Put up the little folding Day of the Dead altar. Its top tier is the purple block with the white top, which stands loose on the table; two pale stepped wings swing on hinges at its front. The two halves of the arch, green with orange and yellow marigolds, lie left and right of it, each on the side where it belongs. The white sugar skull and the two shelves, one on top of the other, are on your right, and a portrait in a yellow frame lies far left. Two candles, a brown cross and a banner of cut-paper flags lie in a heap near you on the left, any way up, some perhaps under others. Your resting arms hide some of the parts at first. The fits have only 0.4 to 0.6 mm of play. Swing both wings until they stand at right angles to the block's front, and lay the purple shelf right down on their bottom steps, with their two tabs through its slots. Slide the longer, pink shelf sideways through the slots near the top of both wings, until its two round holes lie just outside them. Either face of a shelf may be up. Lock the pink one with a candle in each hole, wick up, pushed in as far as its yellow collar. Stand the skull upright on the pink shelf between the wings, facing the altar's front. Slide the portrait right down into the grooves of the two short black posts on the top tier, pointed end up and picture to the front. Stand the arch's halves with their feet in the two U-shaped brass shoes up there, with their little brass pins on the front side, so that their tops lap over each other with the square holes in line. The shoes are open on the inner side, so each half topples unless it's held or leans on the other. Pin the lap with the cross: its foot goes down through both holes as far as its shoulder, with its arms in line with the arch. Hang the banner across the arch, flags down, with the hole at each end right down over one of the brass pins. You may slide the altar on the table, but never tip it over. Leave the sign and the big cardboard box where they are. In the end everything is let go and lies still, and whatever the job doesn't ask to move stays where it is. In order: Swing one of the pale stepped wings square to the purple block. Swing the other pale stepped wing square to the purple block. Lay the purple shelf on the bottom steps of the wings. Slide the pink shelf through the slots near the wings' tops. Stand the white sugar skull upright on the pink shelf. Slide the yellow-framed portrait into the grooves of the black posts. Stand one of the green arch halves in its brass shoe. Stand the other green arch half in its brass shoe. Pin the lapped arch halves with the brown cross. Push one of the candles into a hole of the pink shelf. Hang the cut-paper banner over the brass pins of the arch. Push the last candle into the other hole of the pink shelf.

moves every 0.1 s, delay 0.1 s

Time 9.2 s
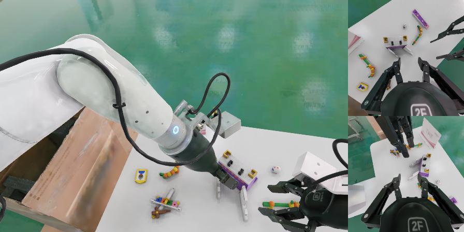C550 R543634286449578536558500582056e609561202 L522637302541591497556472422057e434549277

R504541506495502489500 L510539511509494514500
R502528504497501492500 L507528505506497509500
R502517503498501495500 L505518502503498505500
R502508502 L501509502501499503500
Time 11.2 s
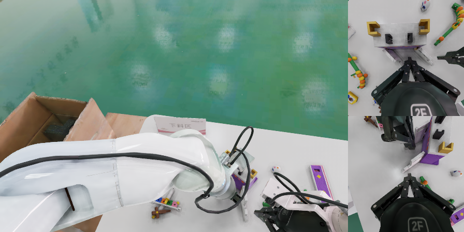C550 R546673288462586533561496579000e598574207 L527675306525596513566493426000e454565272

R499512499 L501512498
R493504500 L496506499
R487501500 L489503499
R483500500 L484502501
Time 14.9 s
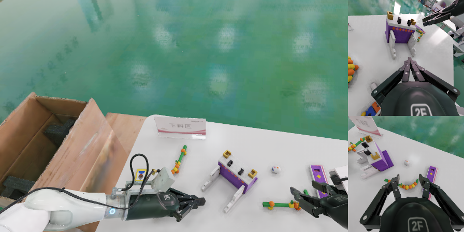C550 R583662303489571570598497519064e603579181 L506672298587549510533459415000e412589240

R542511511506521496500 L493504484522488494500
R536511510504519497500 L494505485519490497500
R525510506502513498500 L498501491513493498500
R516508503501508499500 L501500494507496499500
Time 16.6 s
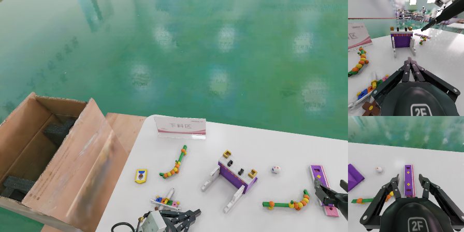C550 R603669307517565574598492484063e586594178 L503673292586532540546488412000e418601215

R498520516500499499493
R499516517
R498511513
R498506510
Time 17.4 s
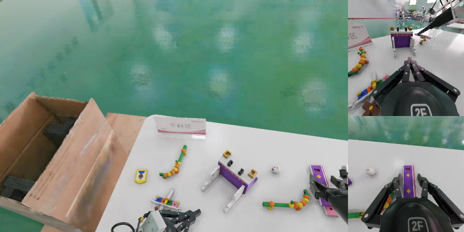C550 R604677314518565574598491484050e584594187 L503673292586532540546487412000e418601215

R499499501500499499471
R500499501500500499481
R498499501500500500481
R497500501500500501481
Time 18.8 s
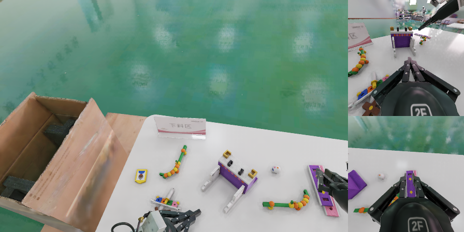C550 R598663314508563577599504486017e590591183 L503673292586532540546487412000e418601215

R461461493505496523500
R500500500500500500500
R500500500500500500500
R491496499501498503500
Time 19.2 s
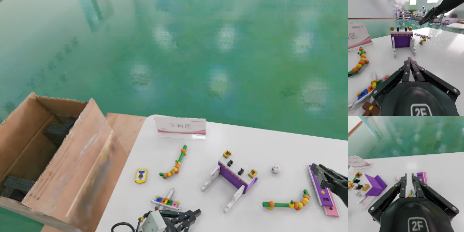C550 R593657313498561579598518489016e597586179 L503673292586532540546487412000e418601215

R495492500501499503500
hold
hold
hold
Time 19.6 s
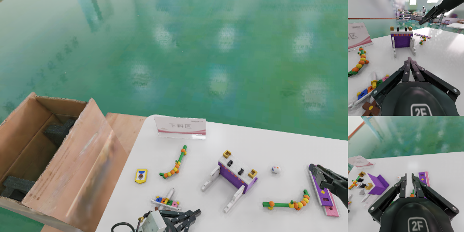C550 R591655313496561579597520490016e598585178 L503673292586532540546487412000e418601215

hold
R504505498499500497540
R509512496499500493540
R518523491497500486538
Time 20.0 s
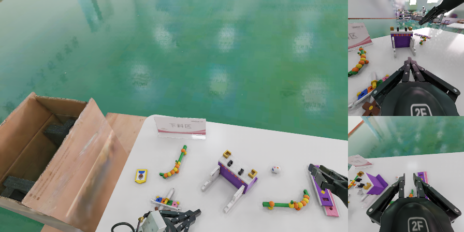C550 R593656312498561579598517490036e597586178 L503673292586532540546487412000e418601215

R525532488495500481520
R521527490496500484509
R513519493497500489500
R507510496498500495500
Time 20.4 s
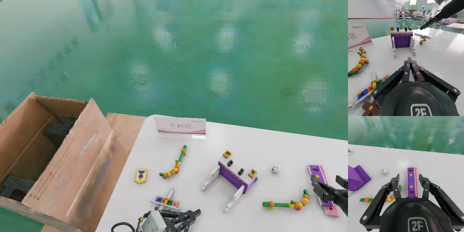C550 R601666309511564576599495490064e591591178 L503673292586532540546487412000e418601215

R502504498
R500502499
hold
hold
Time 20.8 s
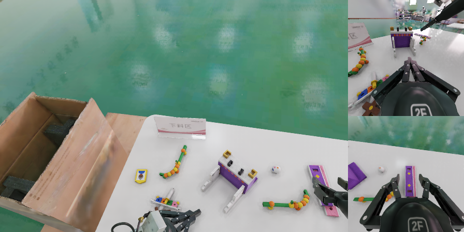C550 R602667308513565575599492490065e589592179 L503673292586532540546487412000e418601215

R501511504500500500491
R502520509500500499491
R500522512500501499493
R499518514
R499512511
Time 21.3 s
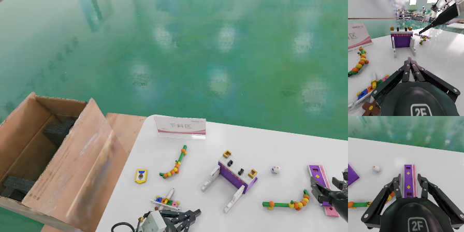C550 R603675311515565574599491489056e587593183 L503673292586532540546487412000e418601215

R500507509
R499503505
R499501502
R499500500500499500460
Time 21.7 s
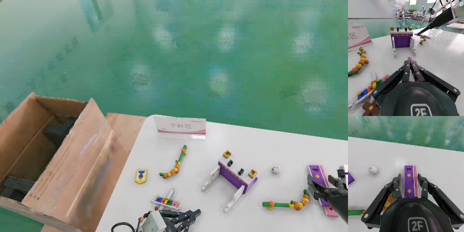C550 R603677314515565575599491489056e586593187 L503673292586532540546487412000e418601215

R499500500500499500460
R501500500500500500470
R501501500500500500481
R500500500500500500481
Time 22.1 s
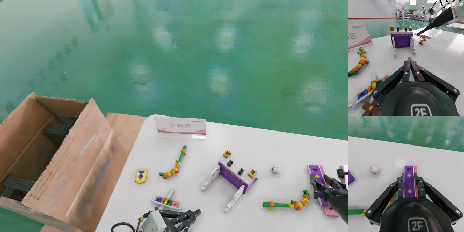C550 R603677314514565575599491489035e587593187 L503673292586532540546487412000e418601215

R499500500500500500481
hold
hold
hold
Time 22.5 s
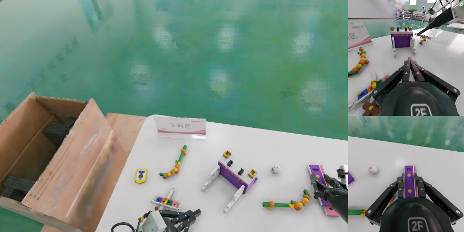C550 R603677314514565575599491489035e587593187 L503673292586532540546487412000e418601215

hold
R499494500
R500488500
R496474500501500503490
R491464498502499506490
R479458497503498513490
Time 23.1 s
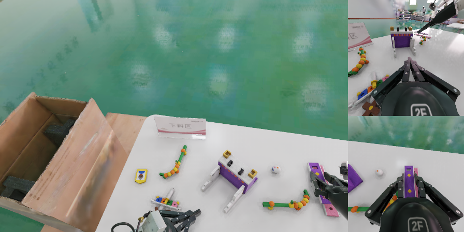C550 R600670314511565576599495490035e589591184 L503673292586532540546487412000e418601215

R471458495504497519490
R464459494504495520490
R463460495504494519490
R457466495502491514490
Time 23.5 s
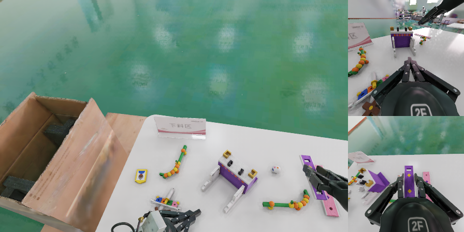C550 R585652312487560579597523498035e599584179 L503673292586532540546487412000e418601215

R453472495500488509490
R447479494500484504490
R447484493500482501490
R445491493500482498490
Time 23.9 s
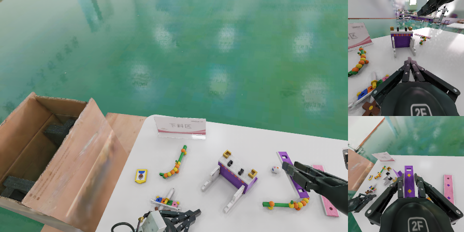C550 R567644310469558576594530515035e603580181 L503673292586532540546487412000e418601215

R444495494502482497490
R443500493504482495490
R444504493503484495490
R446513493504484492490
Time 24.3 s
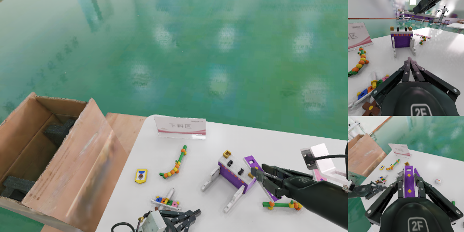C550 R545643308454558567589525539035e600581188 L503673292586532540546487412000e418601215

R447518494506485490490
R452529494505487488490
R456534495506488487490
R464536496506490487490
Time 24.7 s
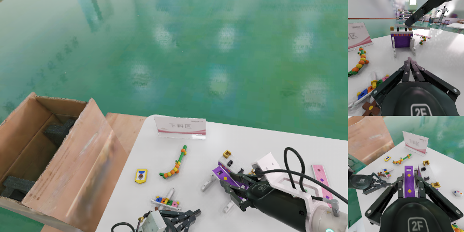C550 R524652306450561562581509558035e593585194 L503673292586532540546487412000e418601215

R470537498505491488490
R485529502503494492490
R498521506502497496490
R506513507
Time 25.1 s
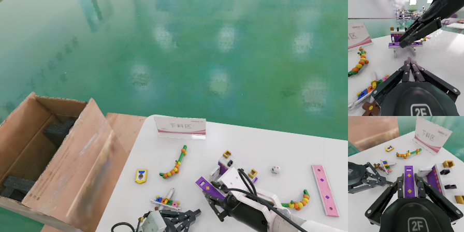C550 R514665305452564560574494567035e585590198 L503673292586532540546487412000e418601215

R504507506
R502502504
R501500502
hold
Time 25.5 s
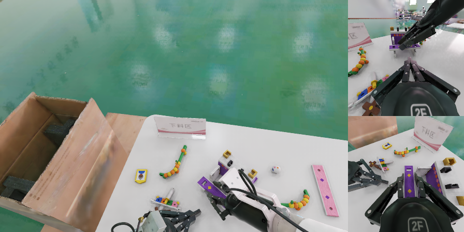C550 R515668307452564560574494567035e584590199 L503673292586532540546487412000e418601215

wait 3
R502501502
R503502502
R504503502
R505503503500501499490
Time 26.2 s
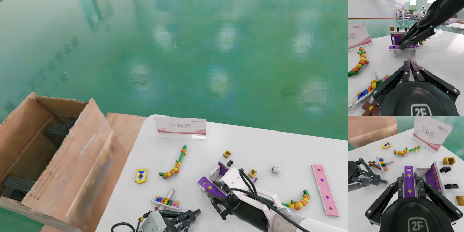C550 R515668307452564560574493567035e584590200 L503673292586532540546487412000e418601215

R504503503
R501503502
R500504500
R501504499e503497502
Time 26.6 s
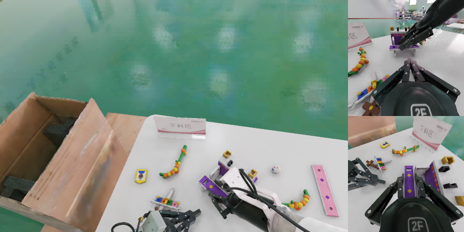C550 R516669308453564560575492566035e584590200 L503673292586532540546487412000e418601215

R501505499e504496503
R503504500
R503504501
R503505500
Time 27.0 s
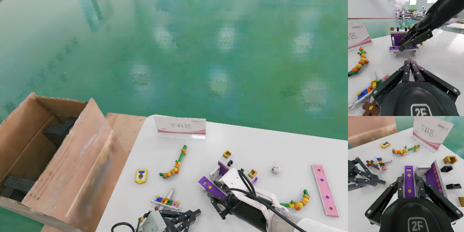C550 R515670308453564560575493566035e584589201 L503673292586532540546487412000e418601215

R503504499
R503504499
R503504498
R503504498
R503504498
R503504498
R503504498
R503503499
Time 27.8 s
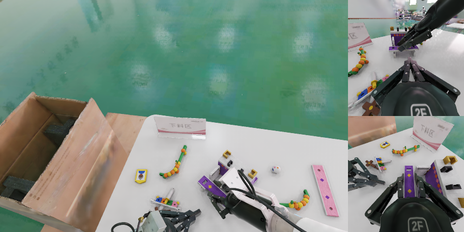C550 R515670308453564560575493566035e584589201 L503673292586532540546487412000e418601215

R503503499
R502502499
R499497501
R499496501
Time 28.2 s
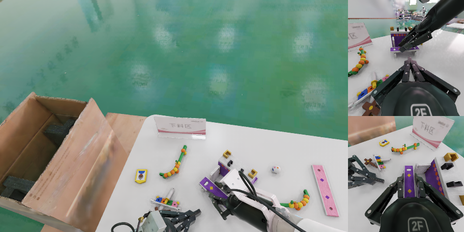C550 R516672308453565560575493566035e584589201 L503673292586532540546487412000e418601215

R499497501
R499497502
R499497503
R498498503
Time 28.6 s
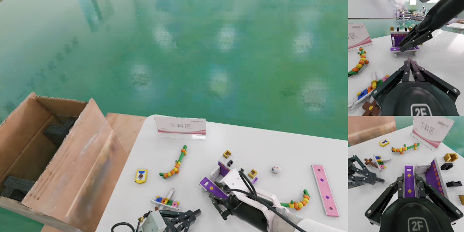C550 R516671308453565560575493566035e584589201 L503673292586532540546487412000e418601215

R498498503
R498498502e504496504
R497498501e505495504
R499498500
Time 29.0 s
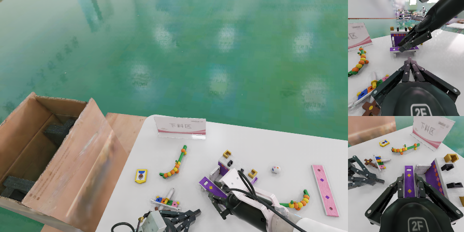C550 R516671308453565560575493566035e584589202 L503673292586532540546487412000e418601215

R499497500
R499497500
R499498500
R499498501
